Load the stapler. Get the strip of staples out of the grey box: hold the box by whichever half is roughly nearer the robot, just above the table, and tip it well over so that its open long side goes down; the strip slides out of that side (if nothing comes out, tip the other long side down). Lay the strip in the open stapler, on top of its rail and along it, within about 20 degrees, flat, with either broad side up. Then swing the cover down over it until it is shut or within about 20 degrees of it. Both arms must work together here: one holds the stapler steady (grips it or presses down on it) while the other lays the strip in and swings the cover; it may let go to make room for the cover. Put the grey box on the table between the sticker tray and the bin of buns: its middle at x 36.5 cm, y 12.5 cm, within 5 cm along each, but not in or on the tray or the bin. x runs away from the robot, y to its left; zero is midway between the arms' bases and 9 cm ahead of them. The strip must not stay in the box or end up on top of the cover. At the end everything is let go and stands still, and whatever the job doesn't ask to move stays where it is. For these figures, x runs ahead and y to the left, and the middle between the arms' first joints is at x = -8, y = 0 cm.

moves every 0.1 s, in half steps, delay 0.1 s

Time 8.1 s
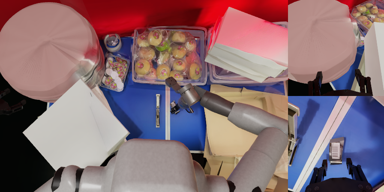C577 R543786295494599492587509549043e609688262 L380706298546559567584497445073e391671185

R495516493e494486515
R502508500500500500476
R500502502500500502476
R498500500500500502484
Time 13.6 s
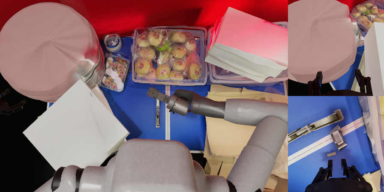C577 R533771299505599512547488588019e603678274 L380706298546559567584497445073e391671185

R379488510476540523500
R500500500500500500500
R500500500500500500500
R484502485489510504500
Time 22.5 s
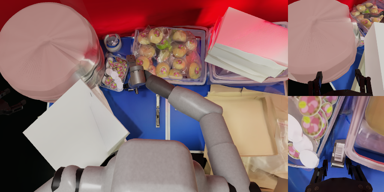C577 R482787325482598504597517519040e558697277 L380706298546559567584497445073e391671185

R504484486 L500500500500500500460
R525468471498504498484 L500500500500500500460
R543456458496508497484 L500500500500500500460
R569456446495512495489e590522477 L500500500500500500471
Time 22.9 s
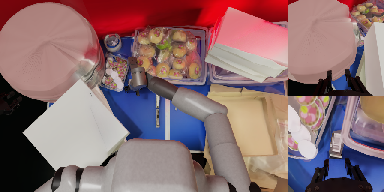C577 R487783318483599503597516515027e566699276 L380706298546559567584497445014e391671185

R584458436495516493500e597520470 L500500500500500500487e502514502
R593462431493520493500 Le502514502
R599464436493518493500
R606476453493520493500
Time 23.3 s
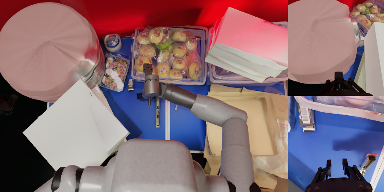C577 R503776307488599500599512503025e582700272 L380706298546559567583497445000e391672186

R618486469494520489500
R620502484496518489500
R613512491496518489500
R598530490495518491500
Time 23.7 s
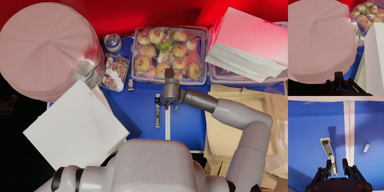C577 R528776300495600496599505487025e600694266 L380706298546559567584497445000e391672186

R586538491495516493500
R563532495495510495500
R545524497496508497500
R518510501
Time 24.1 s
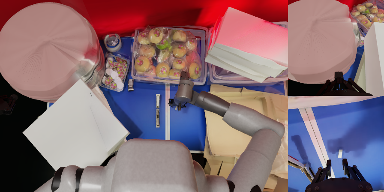C577 R541782299498600493598501480025e607694261 L380706298546559567584497445000e391673186

R508502501
hold
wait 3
R500502502500500500495
R499504504502500500495
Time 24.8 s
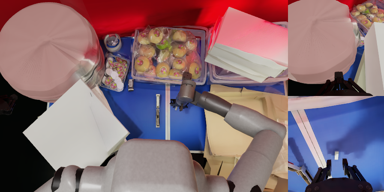C577 R543783298498600492598500478024e608694260 L380706298546559567584497445000e391673186

R500506502
R500508500
R500508498
R500508498
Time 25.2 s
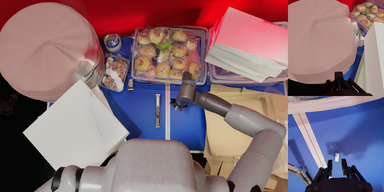C577 R543784299498600493598501478021e608694260 L380706298546559567584497445000e391673186

R500508498
R500508498
R500508498e497494508
R500510498e497494508
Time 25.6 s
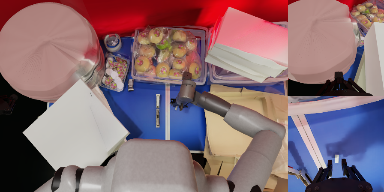C577 R543785299498600493598501478021e607694260 L380706298546559567584497445000e391673186

R502508502500498498500
R500506502
R500506500
R502508500
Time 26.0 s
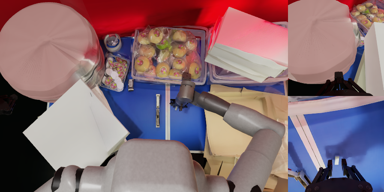C577 R543786299498600493598500479021e607694261 L380706298546559567584497445000e391673186

R500508500
R500508498
R498508498
R500508498
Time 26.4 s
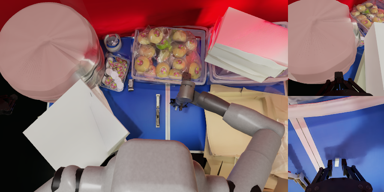C577 R543788300498600494598500479021e606694261 L380706298546559567584497445000e391673186

R498508498
R500508498
R499508496
R501508496
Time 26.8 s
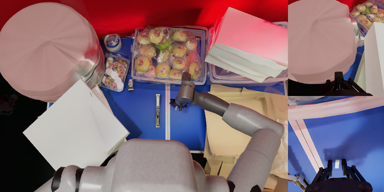C577 R543788300498600494598500479021e606694261 L380706298546559567584497445000e391673186

R500508498
R500510498
R498508498
R500500500
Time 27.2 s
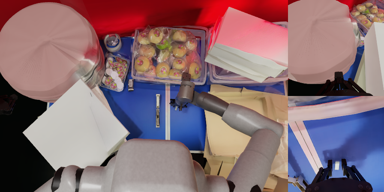C577 R543789300498600494598501479021e606695261 L380706298546559567584497445000e391673186

R500500500
hold
hold
R500502498500500500492
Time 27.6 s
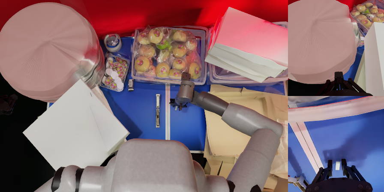C577 R543789300498600493598501479021e606695261 L380706298546559567584497445000e391673186

R500502498500500500492
R500502498500500500489
R500504500500500500493
R500502500
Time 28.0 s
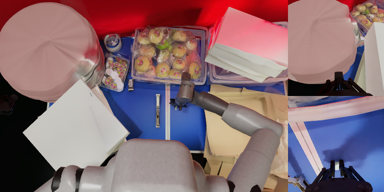C577 R543789300498600493598500479008e606695261 L380706298546559567584497445000e391673186

hold
R500494500
R500486500
R500474500
R504468503
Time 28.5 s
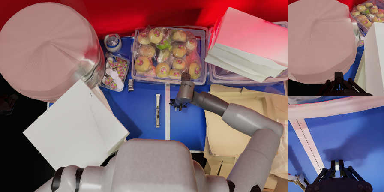C577 R542788300498600493598501479008e606694261 L380706298546559567584497445000e391673186

R503478505
R503490505
R504496503
R504496503
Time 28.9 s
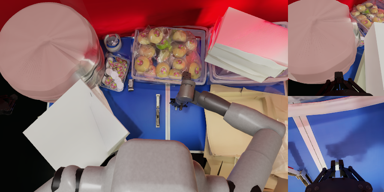C577 R543785300498600493598501479008e607693261 L380706298546559567584497445000e391673186

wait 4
L502500502e500502500
L507502505500502498500e499506504
L517504511503504496500e499512506
L527504520505504493500e497516510
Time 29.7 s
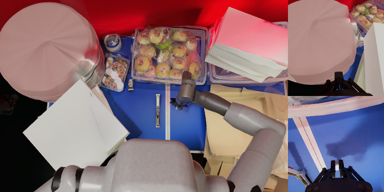C577 R543785300498600493598501479008e607693261 L381706298547558566583496444000e391674186

L539504526505506491500e496522514
L548502531507510491500e495528519
L557500539508512489500e494532525
L564498544510512487500e494536529
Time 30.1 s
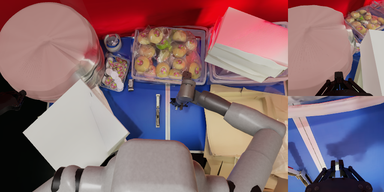C577 R543785300498600493598501479008e607693261 L390707304555551566579493440000e390679190

L574492545510514487500e495538534
L584488547512518488500e494538540
L592482550512520486500e493538545
L598476549512520486500e494538552
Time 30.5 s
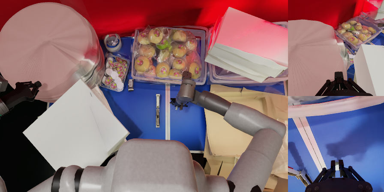C577 R543785300498600493598501479008e607693261 L406706313566541563571490431000e389687197

L604468548514522488500e494536556
L611460545516524488500e495532562
L615454541516526490500e494528566
L618448534515528492500e493522572
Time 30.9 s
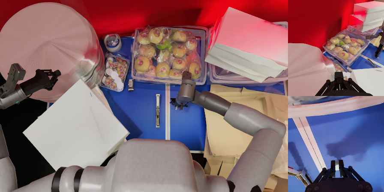C577 R543785300498600493598501479008e607693261 L424700321577531556560492421000e389692207

L619442526515530494500e493516574
L619440518515530496500e495510576
L618438512516528498500e495504576
L615438501516528502500e495496574
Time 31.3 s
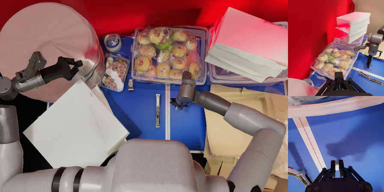C577 R543785300498600493598501479008e607693261 L451688326589521540541499409000e387695223

L613440491516530504500e495486574
L606442483515528506500e495480574
L598446478515526510500e496474568
L591452473514526512500e494466564
